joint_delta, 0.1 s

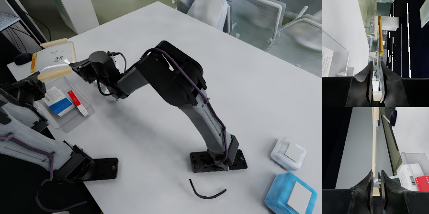R joints 53 134 83 46 5 91, 372 304 155, 67 74 -7, -6 -4 -100, 14. L joints 50 95 19 70 30 -89, 325 431 152, 94 33 -8, 7 5 100, 14. Camera -83 -2 552, 52 -6 -85, -7 -100 3

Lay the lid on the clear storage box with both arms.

R532438419539538486486 L561432459511580495486
